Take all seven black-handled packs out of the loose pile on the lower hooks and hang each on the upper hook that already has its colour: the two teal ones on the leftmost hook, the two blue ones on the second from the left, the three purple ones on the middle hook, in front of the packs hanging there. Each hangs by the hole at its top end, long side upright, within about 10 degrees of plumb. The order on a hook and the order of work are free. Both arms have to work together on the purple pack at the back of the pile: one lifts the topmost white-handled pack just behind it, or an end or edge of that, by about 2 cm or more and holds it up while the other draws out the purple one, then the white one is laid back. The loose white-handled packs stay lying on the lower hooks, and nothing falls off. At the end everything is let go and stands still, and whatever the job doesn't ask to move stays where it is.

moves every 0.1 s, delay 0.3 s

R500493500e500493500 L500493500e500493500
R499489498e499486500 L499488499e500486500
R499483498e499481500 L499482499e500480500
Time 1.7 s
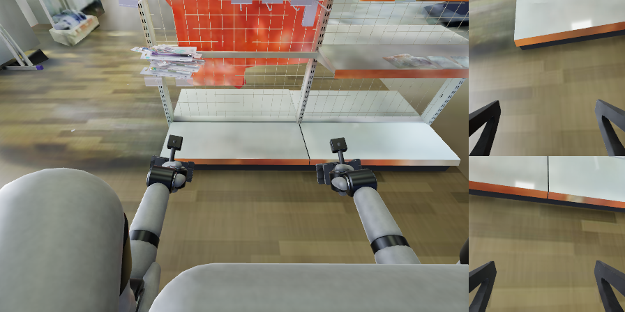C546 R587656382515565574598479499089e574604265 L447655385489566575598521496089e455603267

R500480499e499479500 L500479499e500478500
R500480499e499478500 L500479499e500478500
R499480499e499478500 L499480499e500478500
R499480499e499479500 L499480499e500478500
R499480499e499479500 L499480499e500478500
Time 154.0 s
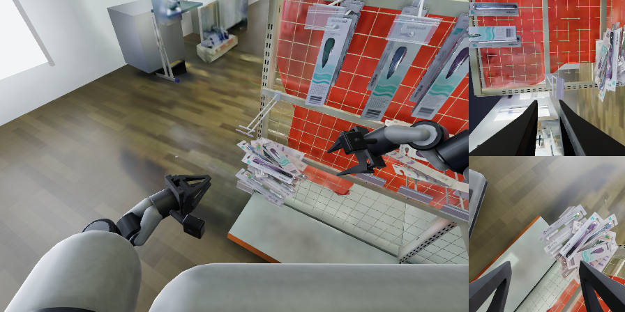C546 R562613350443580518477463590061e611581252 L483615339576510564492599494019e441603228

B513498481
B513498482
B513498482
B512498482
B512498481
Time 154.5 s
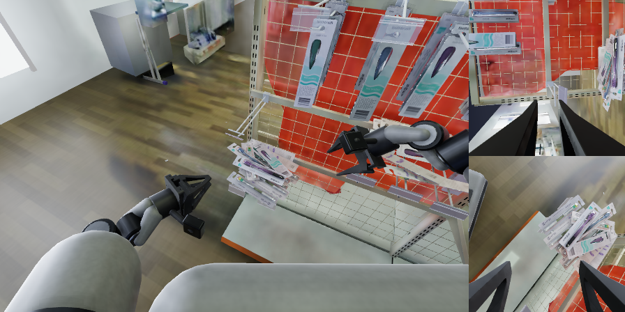C546 R564612354443580518477463590061e613580256 L485615343576510564492599494019e443602232

B512498481
B513498481
B513498482
B513498482
B513498482
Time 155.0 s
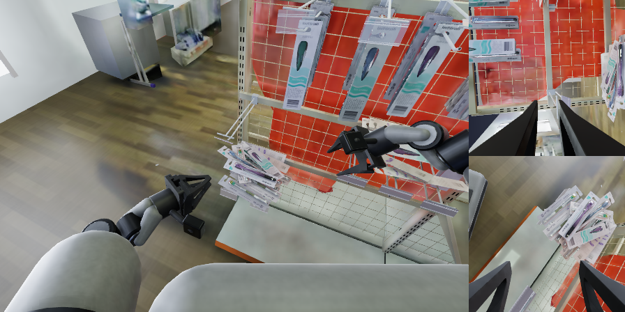C546 R564612352443580518478463590061e612580254 L485614342577510563491599494019e442602231

B512498481
B512498481
B512498481
B513498481
B513498482
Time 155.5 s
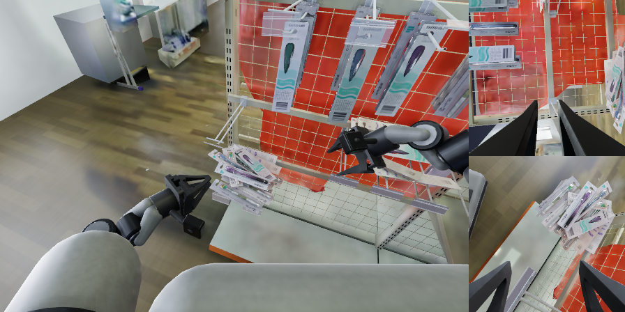C546 R566612351443580518477463590061e614580253 L487615340577510563492599494019e444603229

B513498482
B513498481
B513498481
B512498481
B512498481
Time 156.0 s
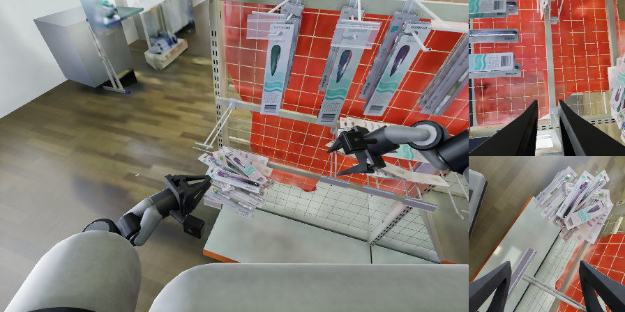C547 R562614348443580518478463590061e610582250 L483617338577510563491599494019e440605227

B512498482
B513498482
B513498482
B513498481
B513498481
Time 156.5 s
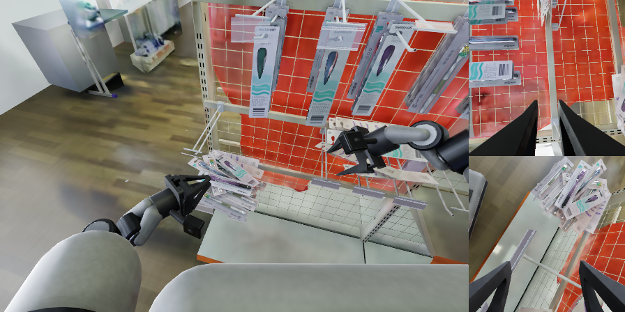C546 R559615354443580518477463590061e608583255 L480618343577510563492599494019e438605232

B513498481
B512499481
B512499482
B512499482
B513498482
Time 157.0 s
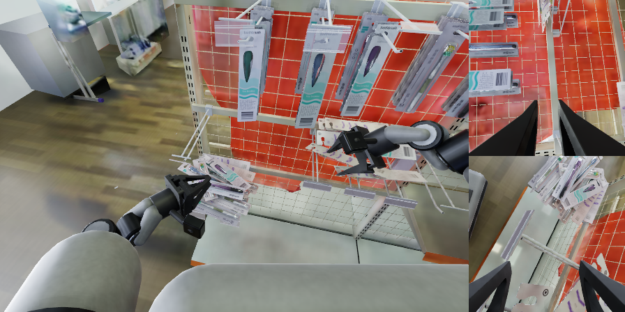C547 R564611349443580518477463590061e613579251 L485614338576510564492599494019e443601227

B513498481
B513498481
B512498481
B512498481
B512498482
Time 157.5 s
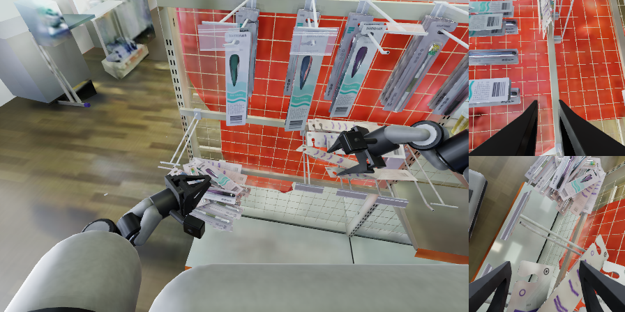C545 R566610353443580518477463590061e615578255 L487612342576510564492599494019e445600231

B513498482
B513498482
B513498481
B512497481
B512497481
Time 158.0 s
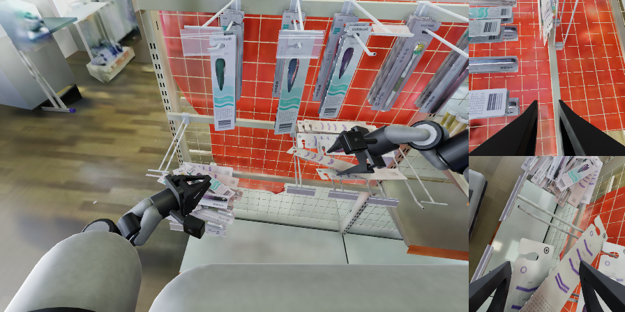C546 R564611352443580518478463590061e612580253 L485614342577510563491599494019e442602231

B512497481
B512497482
B512497482
B512497482
B513497481
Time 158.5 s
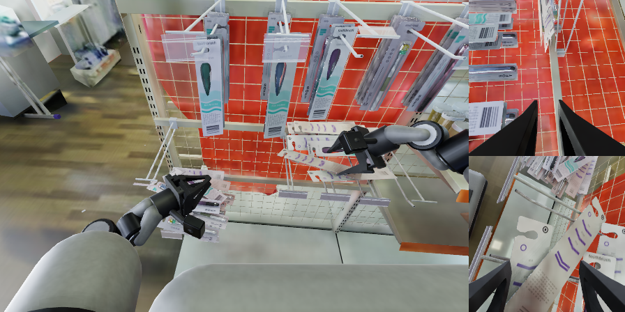C546 R562613350443580518477463590061e610581252 L483616339577510564492599494019e440604228

B513497481
B513497481
B512497481
B512497482
B512497482
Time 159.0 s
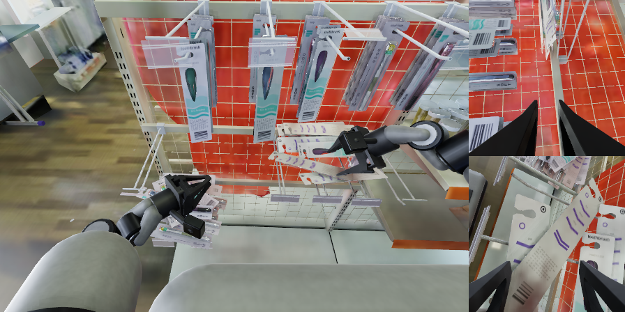C546 R561609352443580519478463590061e609577253 L482612342577510563491599494019e438600232

B512497481
B513497481
B513497481
B513497481
B513496482
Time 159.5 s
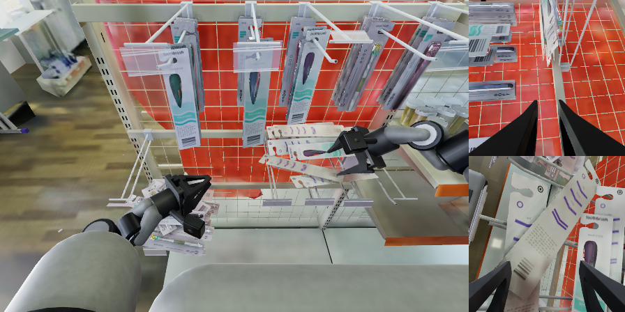C546 R564613351443580519478463591061e612581252 L485616341577510562491599494019e441603230

B512496482
B512497482
B512497481
B512497481
B513497481
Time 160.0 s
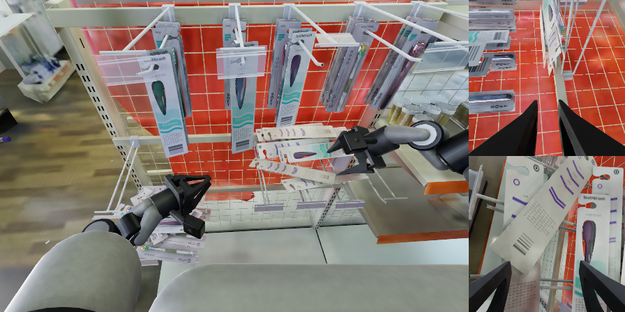C546 R563613349443580518477463590061e611581250 L484616338577510563492599494019e441604227

B513497481
B513497482
B509498487
B506498493
hold
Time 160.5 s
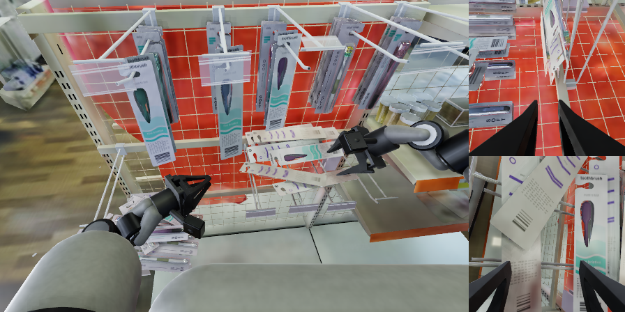C546 R563612352443580519478463590061e611580253 L484615342577510563491599494019e441602231

hold
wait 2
R502500508500500500508 L513497508503498497500
R504501515500500500508 L526495515506496495500
R506499518501500500505 L529491517507496493500
R504498518 L516491526504496494500
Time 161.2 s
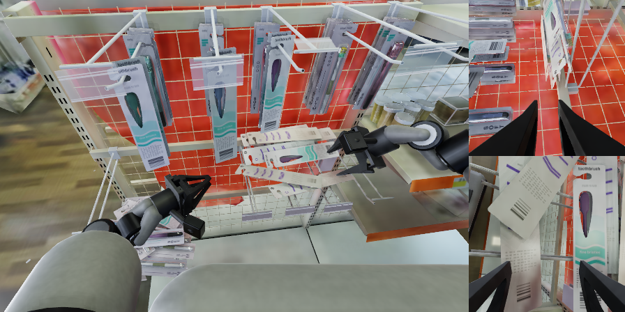C546 R562606353443580517477464590063e611574256 L483609343576511564491599494019e441597232

R503500518e499492516 L510490534502497493500
R503501518e499492516 L507492537501497493500
R505500519502500501500 L508493537501499494500
R504500520 L508495537500500496500
R502503518 L507494537500500497500e510499537
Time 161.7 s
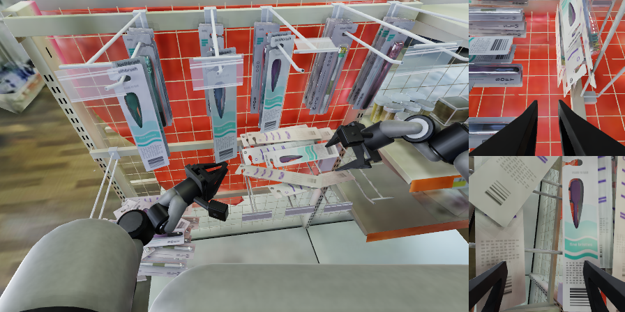C546 R564609361442580516477465591068e610572263 L493607354573499569501600500019e449601240

R501503517 L511496536499501499500e510496537
R501501518 L514500534499502502500
R500501516500500500500 L513500530499503503500
R499500511e497494511 L508498522
R500500510e498493510 L510500516499502503500
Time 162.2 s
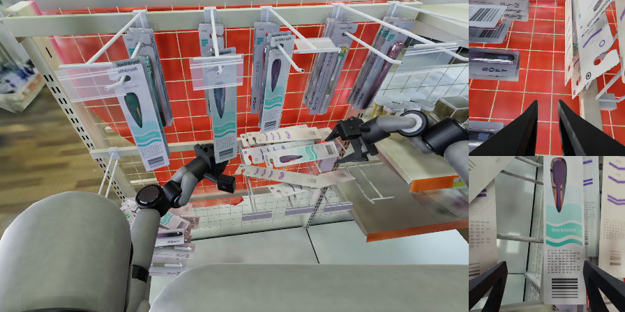C546 R566611369442579518478464591068e608572269 L497607370572496569506600499019e452601256

R501499510 L511503513499503505500
R501499510 L510503512499503505500
R498499507 L507500511500502504500
R498500505 L507501508499502503500
R499500505 L507502506499502502500
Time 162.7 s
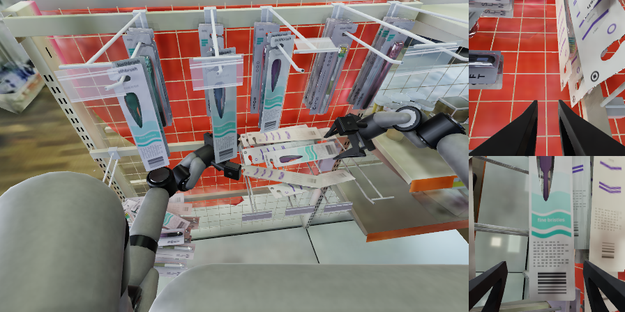C546 R567612374442580517479465591068e605570275 L501609381575503567500600496019e453598268

R499500505 L507503506499501502500
R499500504 L507502506500501502500
R499500504501500499500 L506501506500502502500
R498499504 L504500504
R498499502 L503497502
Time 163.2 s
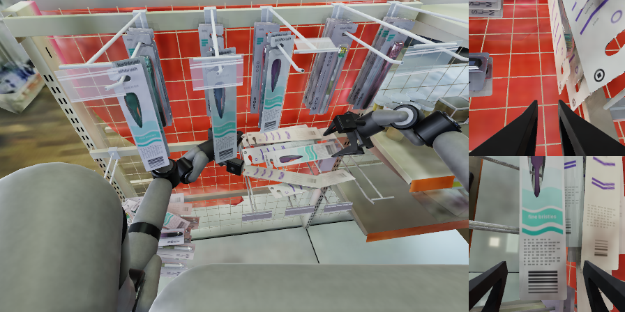C546 R567613377442579518479464591068e604570278 L504610385576508565494600496019e453595274

R499499501 L504498500
R500499501 L503499499
L503499499
L503498499
L502499499
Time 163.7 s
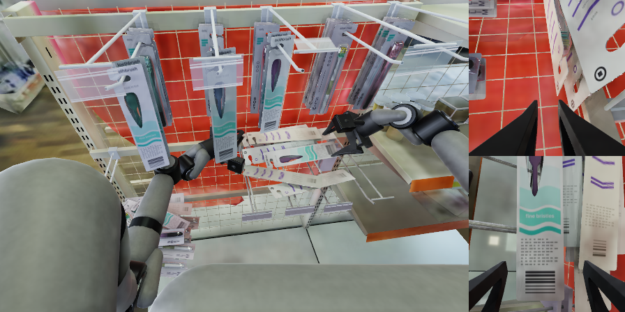C546 R567613378442580518478464591068e603570278 L504610387576510564491599495019e454594276

hold
hold
R499504498 L504503502499502500500
R498510496500500501500 L508507504498503500500
R498508497 L506504503
R498511499 L506498504
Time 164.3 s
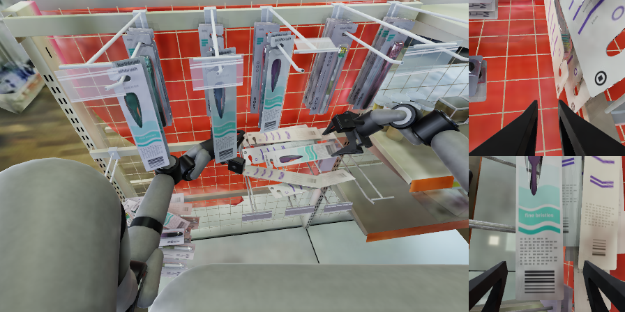C546 R567613378443580518479464591068e603570278 L505611387577510563492600495019e454594277

R498509502 L505498504
R497508502 L506499505
R498503503 L504498504
R498503504 L503498505
R498505503 L504499505
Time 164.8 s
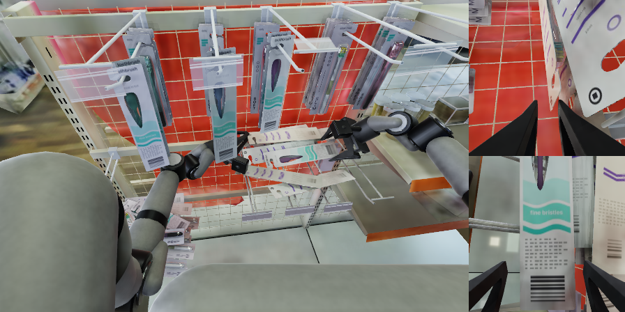C546 R567618378442580518479464591068e602572279 L509613389578511561491599494019e456592280

R497506502 L505499505
R498504502 L504498505
R499500502 L501498503
R499498501 L500498502
R499498501 L499499501e505500500
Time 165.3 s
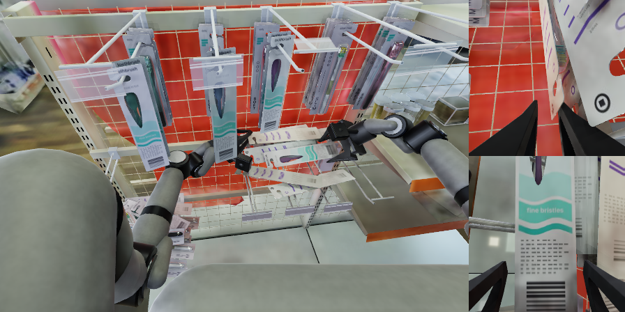C546 R567621379442579518479464591068e600572280 L511613390578511561491599494019e457591282

hold
L499498501
L497500501
L497500501
L497499501
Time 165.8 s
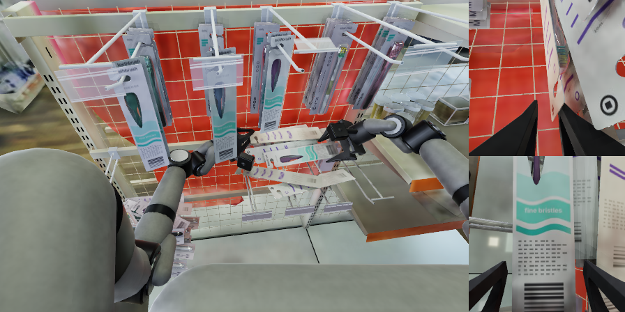C546 R566621379442579518479464591068e600572281 L513612391579510561491599494019e459591283

L498499500
hold
hold
hold
hold
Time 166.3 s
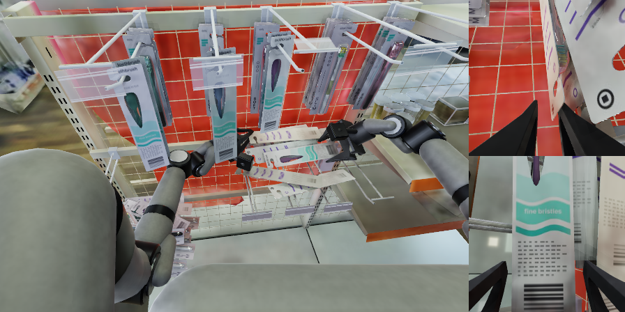C546 R566621379442579518479464591068e600572281 L512613391578510561492599494019e459592283

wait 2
L500497501500501500481
L500496501500501500481
L498491500504501500494
L495487499508501499500
L494484498510501498500
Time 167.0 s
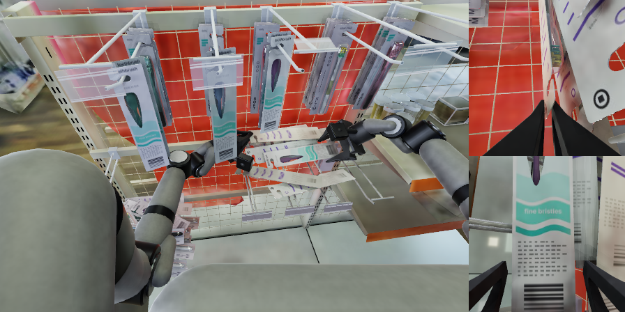C546 R566621380442579518479464591068e600572281 L512613391579510561491599494004e458592283

L493483499510502499500
L496488500506501500500
L499494500
L501498499
hold
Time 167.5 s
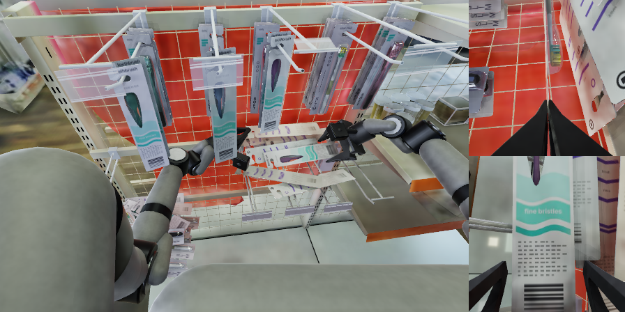C546 R566621380442579518479464591068e600572281 L510607391580502560493600506000e457591283

hold
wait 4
R500499499500500500472
R500499500500500500472
R500499500500500500484
hold
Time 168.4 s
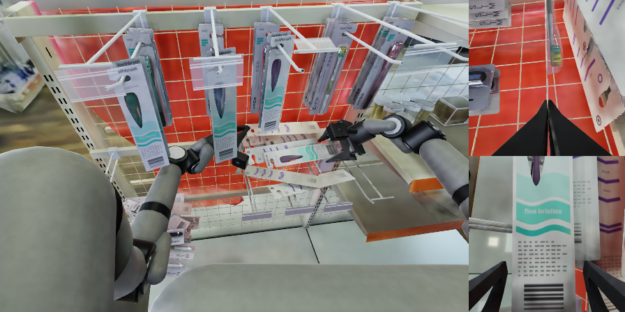C546 R566621380442579518479464591063e600572281 L509606391580501560493599507000e457591283

R500499500500500500495
R500499499500500500495
R500499500500500500505
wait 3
R500494499
R500489498
R501482496
R503481494
R505482486
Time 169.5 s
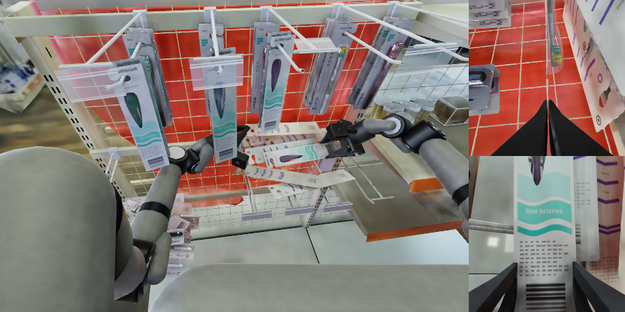C546 R566620380442579519479463590045e600572280 L509606391580501561493599507001e457591283

R506484479
R507489471
R508494470
R506497474
R505498479
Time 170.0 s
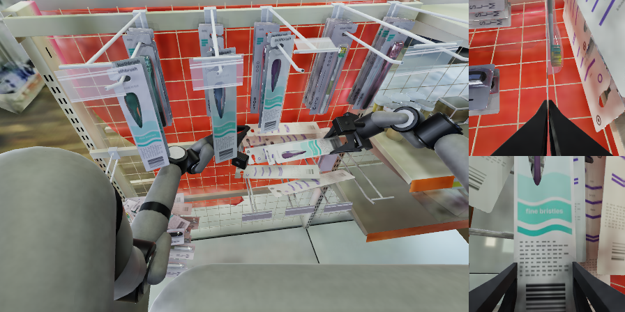C546 R566611374441579519478462590045e606570274 L509606391580501561493599507001e457591283

R503496483
R503497487
R502498489
R502497491
R502497492
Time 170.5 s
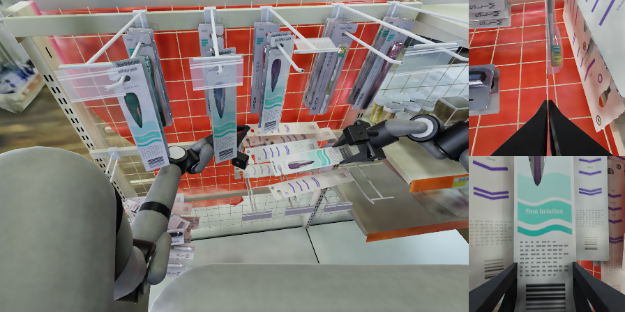C546 R568609363442579518478463590045e612568264 L509606391580501561493599507001e457591283

R502497493
R501497492e506492493
R501497493e505492494
R501497496
R501498499
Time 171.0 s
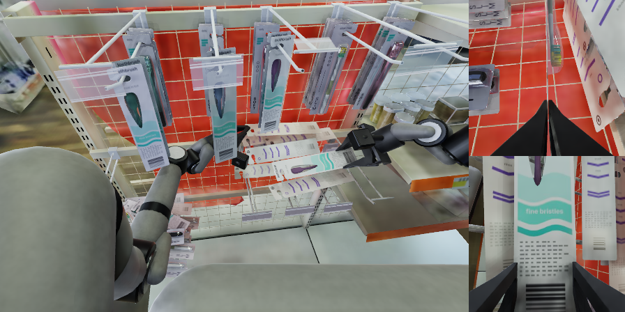C546 R569609359442579518478463590045e614567260 L509606391580501561493599507001e457591283

R500498500
R500498500
R500497500
R500497500
R500498500
hold
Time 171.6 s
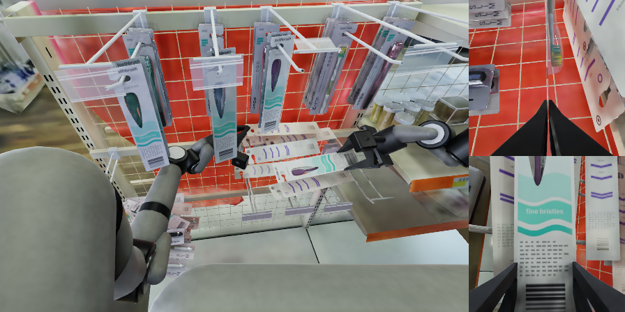C546 R569609357442579518478463590045e615566258 L509606391580501561493599507001e457591283

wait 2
R496496501507504503500
R492493502513508506500
R488497500514508507500
R487500500513508508500
R486495502514508508500
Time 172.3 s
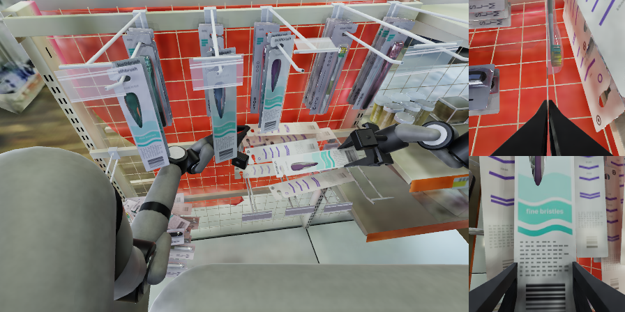C546 R568606359441576527483455588045e614568256 L509606391580501561493599507001e457591283

R487492505515508508500
R487491505515507508500 Le506501500
R487490504515506509500 Le507501500
R485488502516505510500
R485487501516505510500 L503498500
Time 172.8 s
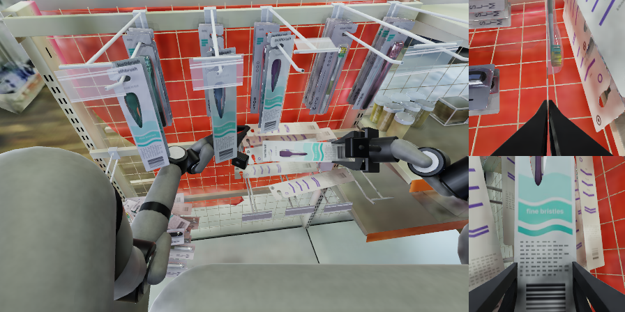C546 R562602360437557553503433574045e610577246 L509607391580501560493599507001e457591283

R484488498515504511500 L501498500
R484487498515504512500
R485487495514503513500
R485487493513503513500
R487488490513502514500
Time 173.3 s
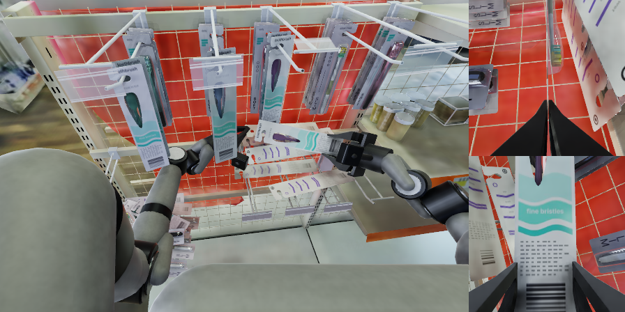C546 R556596362436527572523418552045e602586240 L509607390580501560493600507001e458591283

R487489487512502515500
R489492485510501516500 Le506501501
R489494482509501516500 Le507501501
R489495480508500517500 L502499500
R489495478506499518500
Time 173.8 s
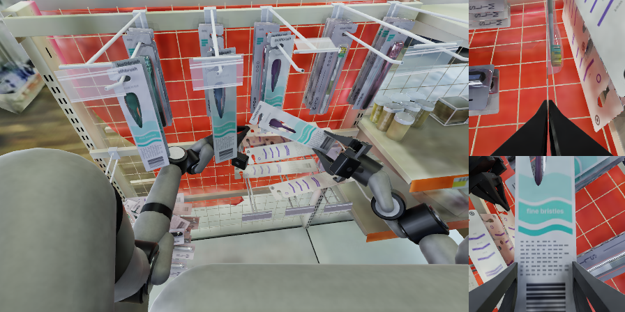C546 R549589358436496577544416533045e593593235 L509607391580501560493599507001e458591283

R489496477504499518500
R489496477503498519500
R488497477501497520500
R488498479499497520500
R487499481497497519500
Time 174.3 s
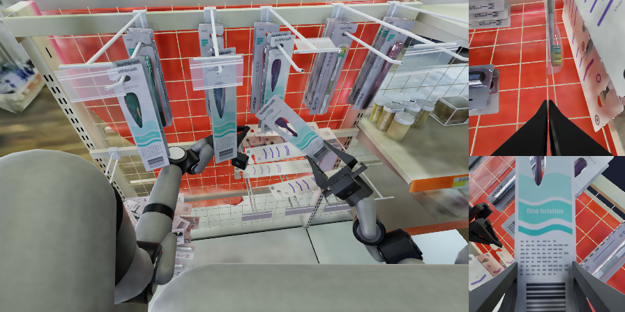C546 R543585347442466574570432523045e583598228 L509607391580501560493599507001e459592283

R487499482497497519500
R485498485496496519500e497498493 L503503502500500501499
R484498487495495518500e500497496 L508506503501500502499
R482500491493494516500 L508507503
R482499494493495516500 L508506502500500501499
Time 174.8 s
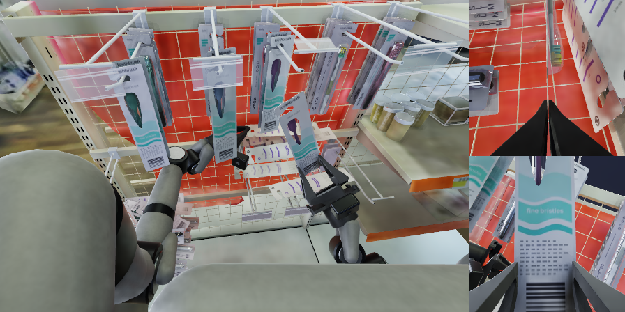C546 R537585337453451574587461529045e577599222 L509607391580502560492599507001e460592283

R479499498492494516500 L504506501
R479500502490494516500 L503507501
R485492503494497509500e503499505 L502507500
R493484502e507498506 L502504499
R497481501 L502501499
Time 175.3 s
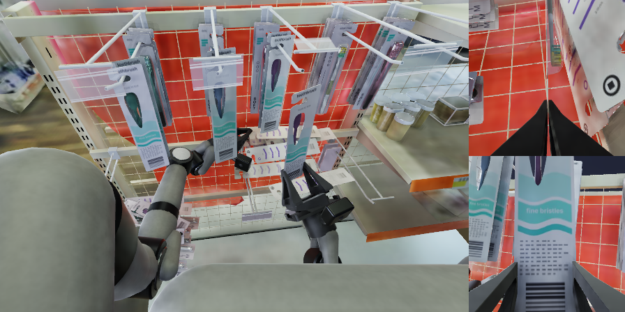C546 R529586334461448576591490540045e576598221 L511610392579503561490599508001e461591284

R496487500 L502501499
R496490499 L502501499
R496491499 L502501499
R496491499
R496491500
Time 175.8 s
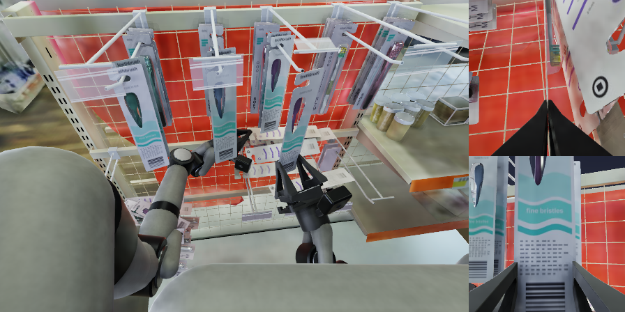C546 R525580335464449578591501542045e576598222 L511611392579503561490599508000e461591285

R497491500
R497494500
R498496500
R497498499e504498503
R497498499
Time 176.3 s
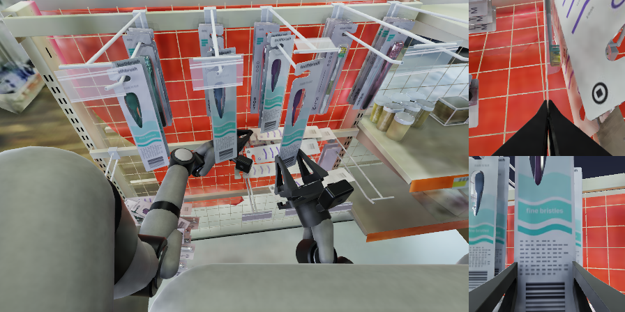C546 R525577335464449578591500542045e577598222 L512612392579503561490599508000e461591285

R497498499
R498498499
R498498500
R499498500
hold
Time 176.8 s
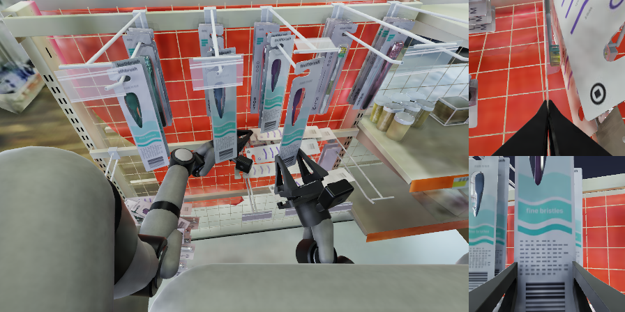C546 R525577335464449578591501542045e577598222 L512612392579503561490599508000e461591285

hold
hold
R498499502 L500500500499500502520
R497499504500499499500 L501501500497500504520
R499501506 L501500500496500505514
R501504508 L501497500496501505500
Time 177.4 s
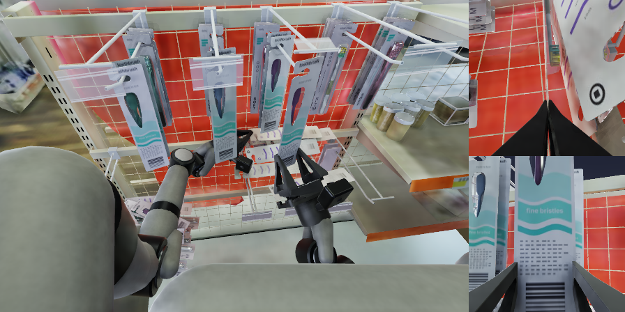C546 R524576335464449578591500542045e578598223 L512612392579504561489599507003e461591285

R501505508 L499498500498500503500
R502502508 L498497500
R502502506 L497497500
R502502506 L497498500
R502503508 L497497501
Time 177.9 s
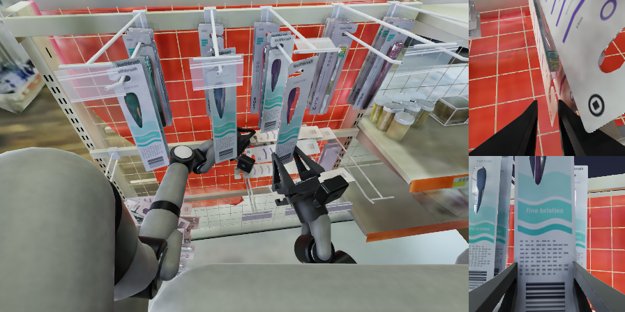C546 R523577337462449577590498543045e578599225 L513614392579513560482598502019e461591285

R502502507 L497497501
R502502504 L498498500
R501502502e494501498 L499498500
R501502501e495501498
R502501501
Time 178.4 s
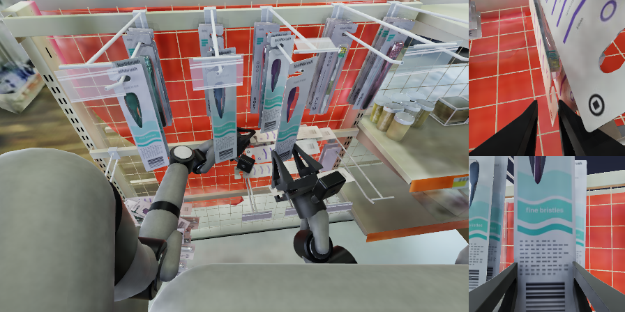C546 R523578340462449577590498543045e577599227 L513613392579513560482598502019e461591284

R502501501
R502501501
R502501501
hold
hold
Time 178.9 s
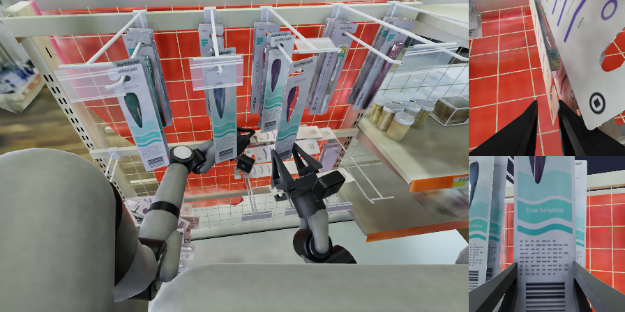C546 R523578340462449577590498543045e576600227 L513613392579513560482598502019e461592284

hold
R501501505500502501500 L496499497
R502503511500503501500 L493499494499500501500
R500503517500505500500 L492501493
R499501518500506500500 L493502493
R498497516501506500500e475507507 L495501495
R498497513501505500500e476506504 L496500496
